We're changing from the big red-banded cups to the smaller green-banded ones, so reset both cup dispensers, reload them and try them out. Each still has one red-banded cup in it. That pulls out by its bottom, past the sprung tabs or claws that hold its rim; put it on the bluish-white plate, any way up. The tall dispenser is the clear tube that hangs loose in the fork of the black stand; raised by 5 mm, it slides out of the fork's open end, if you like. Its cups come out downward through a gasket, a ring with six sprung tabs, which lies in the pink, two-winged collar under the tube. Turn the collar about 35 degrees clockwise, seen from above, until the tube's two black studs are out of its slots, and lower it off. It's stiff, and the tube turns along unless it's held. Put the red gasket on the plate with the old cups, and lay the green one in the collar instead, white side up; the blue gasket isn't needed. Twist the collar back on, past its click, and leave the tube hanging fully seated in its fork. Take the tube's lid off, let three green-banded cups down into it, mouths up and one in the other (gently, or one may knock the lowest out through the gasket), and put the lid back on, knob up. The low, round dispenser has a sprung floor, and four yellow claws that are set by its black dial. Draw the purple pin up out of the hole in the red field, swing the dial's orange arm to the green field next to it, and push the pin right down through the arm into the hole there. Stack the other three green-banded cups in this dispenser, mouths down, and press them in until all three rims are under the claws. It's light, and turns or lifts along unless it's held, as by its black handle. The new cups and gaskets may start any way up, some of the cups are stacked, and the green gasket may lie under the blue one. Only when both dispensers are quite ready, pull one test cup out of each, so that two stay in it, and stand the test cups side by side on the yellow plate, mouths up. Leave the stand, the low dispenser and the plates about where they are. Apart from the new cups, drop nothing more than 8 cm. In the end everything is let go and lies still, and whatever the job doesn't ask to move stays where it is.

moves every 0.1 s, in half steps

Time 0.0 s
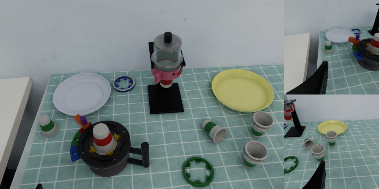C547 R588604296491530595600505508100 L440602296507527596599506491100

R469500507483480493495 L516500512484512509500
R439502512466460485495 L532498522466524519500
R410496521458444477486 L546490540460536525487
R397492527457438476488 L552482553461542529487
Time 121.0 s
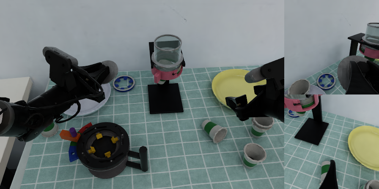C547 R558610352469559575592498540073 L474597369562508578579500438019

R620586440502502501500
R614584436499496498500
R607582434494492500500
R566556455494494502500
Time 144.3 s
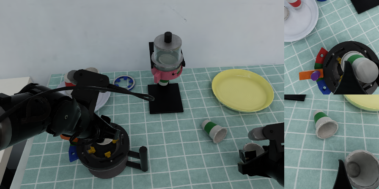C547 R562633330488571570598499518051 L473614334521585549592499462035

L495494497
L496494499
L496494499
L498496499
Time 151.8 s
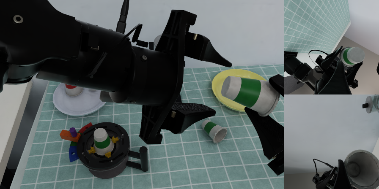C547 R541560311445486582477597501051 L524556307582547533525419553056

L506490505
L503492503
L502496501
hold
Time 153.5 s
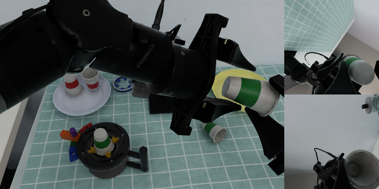C547 R541560311445486583477597501051 L534560311584548526528421555048

L500502494
L499502496
L499502496
L499502496499502502479
L499502496499502502479
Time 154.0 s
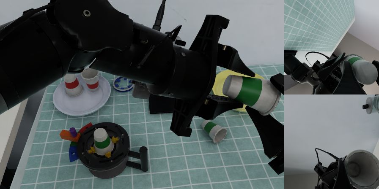C547 R541560311446486583476597501051 L535561311584549525529422555036

L499500496500500500491
L499500498500500500493
L499500498500500500493
L499500498500500500493
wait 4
R498502499500498500522
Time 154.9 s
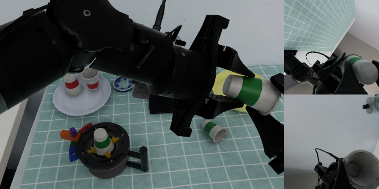C547 R541560311446486583476597501055 L535561311584549525529422555034

R498502499500498500522
R500502500500500500513
hold
hold
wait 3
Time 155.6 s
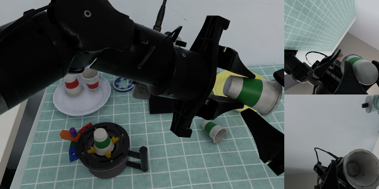C547 R541560311445486582476597501071 L535561311584549525529422555034

R508500491
R511500480
R519504465503500497500 L487496500502500501490
R524506455503500495500 L476492497
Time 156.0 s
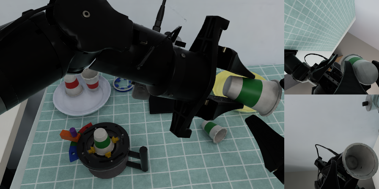C547 R542560306444485581477597502071 L534560310584549525529422555034

R520524469511500476500 L452512506520506517490
R515538487519502459500 L432532517539510532490
R504556507526502440500 L411560529557516549490
R495568518528500427500 L397578538564518558490
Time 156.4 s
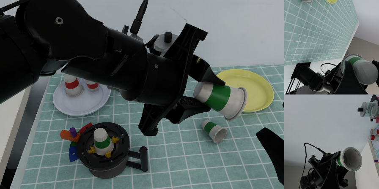C547 R545566305442489581500599513071 L523566313576556532545419536034

R488580531525496417500 L384590546567522567490
R485590538521494410500 L378596552566524572490
R486602548512490402500 L371598558565526576490
R488608556506488398500 L368598559562528579490
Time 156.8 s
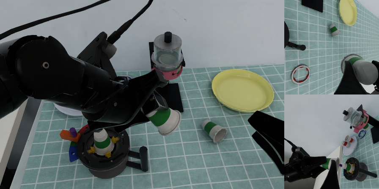C547 R543578310440506580540588524071 L505581319559569542574433506034

R494610562499484400500 L368596559556532579490
R500606569495482401500 L367594557550536581490
R508606573485482410500 L374588553543538579490
R512606574478484415500 L379584550539540578490
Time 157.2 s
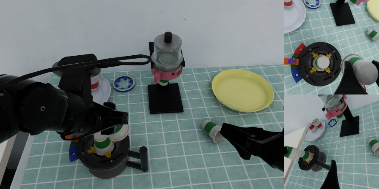C547 R543599323448547572582550527071 L480598328534577554594478473034

R518606574472482423500 L421554537525530553490
R520604573471478427500 L463528522513516528490
R524602570471472434500 L490510514505506509490
R522598566471466440500 L497506509
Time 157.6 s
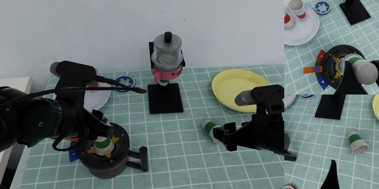C547 R546617335465575556592517535071 L473602331527577558593496462034

R523592560472462444500 L496508507
R522588558475456445500 L495508506
R517556536484470463500 L497506505
R512526517492482481500 L499504502
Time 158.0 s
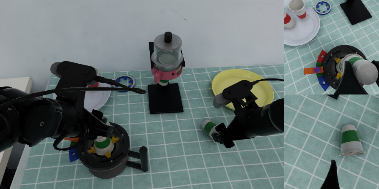C547 R548630343477589540585499552071 L473603331526577558593497462034

R504506505496496495500
hold
R499498504
R501498502
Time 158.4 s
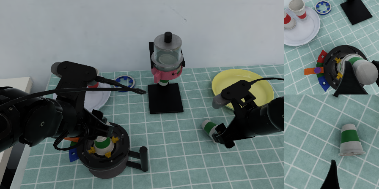C547 R549631343478589539585498553071 L473603332526577558593497462034

hold
hold
hold
R496518507498500499500 L500504500
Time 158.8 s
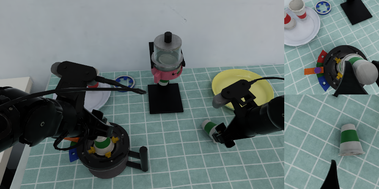C547 R549631343478590538585498553071 L473603332526577558593497462034

R491536513495498497500 L498508501499500502490
R488544514493498498500 L498514501495500504490
R488542516495498497500 L498522501492500502490
R488534516498498499500 L499528502490498503490
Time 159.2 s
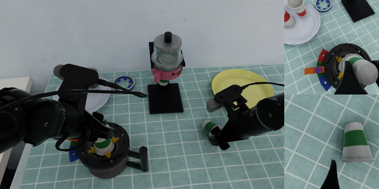C547 R548638345480592534584499554071 L472606332525579556592498462034

R488528516498498499500 L501532504489498504490
R490520514 L503534503489498504490
R491514511 L504534505489500504490
R494508506500498500493 L506530506490500503490
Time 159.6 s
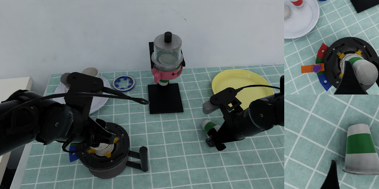C547 R547643346481593531584499554070 L472614331522584550592499462034

R494502506502498501493 L507530508490498503490
R494498506502498501474 L507524508492498500490
R495496504502498501477 L506522506492500500490
R495496504502500501489 L505518503494500500490
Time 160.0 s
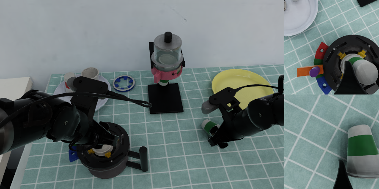C547 R547643347481593531584499555051 L472618332520587546592499462034

R496498501502500501492 L504516501494498502490
R496498501501500502492 L504516501494498500490
R499498502501500502492 L504518501494498500490
L504522499492498502490
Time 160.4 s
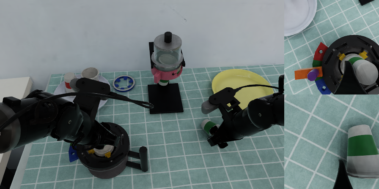C547 R546643347480593531584499555051 L472620333520587545592499462034

L503526497492498502490
L501522496492498500490
L501510498
L503502497
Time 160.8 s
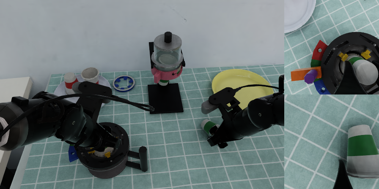C547 R546643347480593532584500555051 L472623333519589542592499462034

L504502499
L504502499
L503500497
L504500499
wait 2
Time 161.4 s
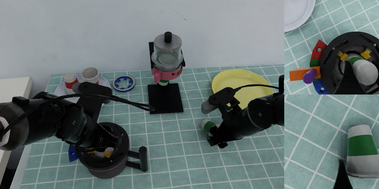C547 R546643347480593532584500555051 L472624333519589542593498463034

hold
hold
R499484498502498499490 L500490500
R499470496 L501484502502500499490
R491432471506482505490 L501486502502500499523
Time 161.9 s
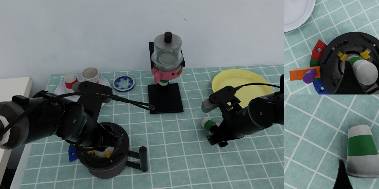C547 R546640347479592533583499556051 L472623333519589541593498463038

R485398444507468508490 L500488500502500499523
R478374415512452513490 L502488501502500499514
R476370394516442518490 L502488501
R473370385526436523490 L500474500
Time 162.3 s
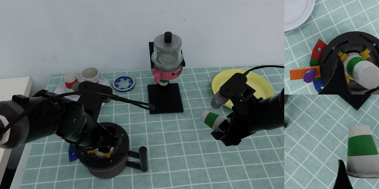C547 R542618336462586535566499575051 L472623333519589541593498463056

R470368382535434527490 L497460497
R470368382547436530490 L495436491501488491500
R470368382556440531490 L495420485499478484500
R479416419538460522490 L506412479493464469500
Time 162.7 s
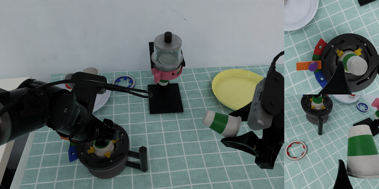C547 R537595318436566539538483591051 L472613331521588542595493469056

R488462454516478512490 L520410475487456458500
R495496478499492504490 L548418471477448444500
R499506484 L568424469471444434500
R500508485 L593430467464446430500
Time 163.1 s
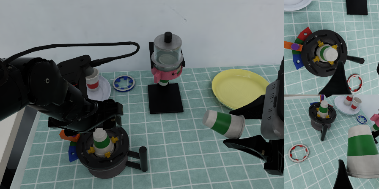C547 R536591316432562539534479592051 L481601327535585539593462499056

R500508485 L605434466461452428500
R498506488 L617438466456458430500
R500502492 L627442465452464431500
R499500496 L631446464448468434500
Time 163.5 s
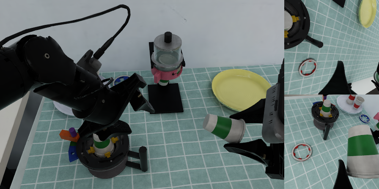C547 R536592315431563537533481592051 L500591322558575531568434533056

L629454465445470437500
L624458468441472443500
L618460470440474447500
L578472480460484464500
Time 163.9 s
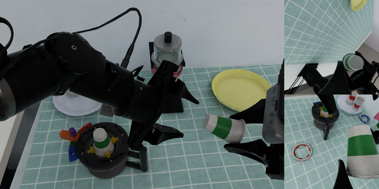C547 R536592315431562537533481593051 L520584316576562521539432562056

L539486490478492482500
L512496498492496494500
L504500501
hold
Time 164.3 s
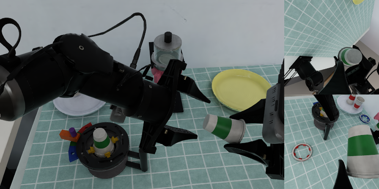C547 R536592315431562537533481593051 L523583315578559519534434567056

hold
L515508502498500501500
L527516500496502501500
L534522500
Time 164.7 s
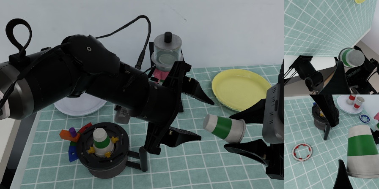C547 R536592315431562537533481593051 L526585315578560517535435568056

L534524502496502501500
L531520505
L527518506498500501500
L523514506
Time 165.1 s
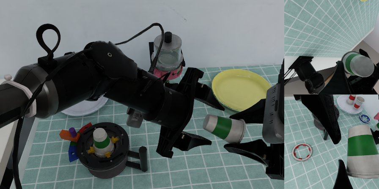C547 R536592315431562537533481593051 L531589315578561515537437569056

L518510505498500501500
L511506503500500500491
L505502503500500500491
hold
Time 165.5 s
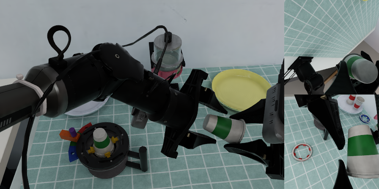C547 R536592315431562537533481593051 L532590316578561514537438569048

hold
hold
hold
L502500499500500500479
L502500499500500500479
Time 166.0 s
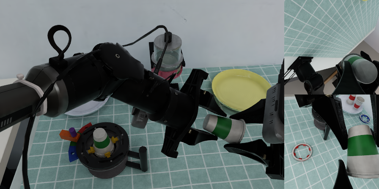C547 R536592315431562537533481593051 L532590316578561514537438569037

L502500499500500500490
L502500499500500500493
L500500500500500500493
L500500500500500500493
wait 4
R500500500500500500522
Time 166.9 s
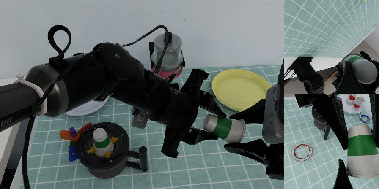C547 R536592315431563537533481593054 L532590316578561514537438569034

R500500500502500499522
R500500500500500500514
hold
hold
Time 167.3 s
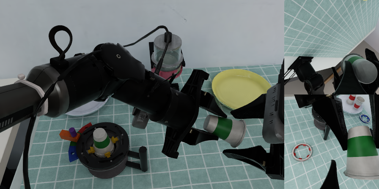C547 R536592315431562537533481593071 L532590316578561514537438569034

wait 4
R511492495
R522484491
R541490490494508500500 L489492499502500501490
R556500493489516499500 L479486498
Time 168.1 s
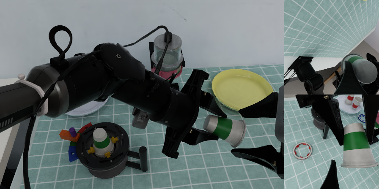C547 R541590314432562538536482592071 L532590316578561514537438569034

R562544510478532503494 L453486504527510515490
R559586528470544503494 L428488510551520530490
R547592530470542503491 L403500517568528546490
R537578533476536503493 L389512521575532554490
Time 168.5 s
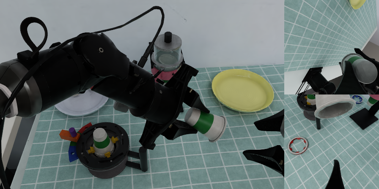C547 R549600316439567542553495585062 L522587318570568523553429547034

R524546522486524502500 L375520530578532562490
R512526513492512502500 L368524534578532564490
R506514506496506501500 L365530537574536569490
R504512505 L363536538570538573490
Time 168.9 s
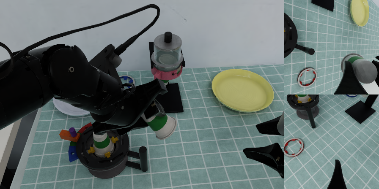C547 R550603318441568543559499581060 L501591324551575541581441506034

R503512503 L362544536563540575490
R503510503 L364550535557542577490
R503508503 L371556531547544578490
R502506501 L379558529540544576490
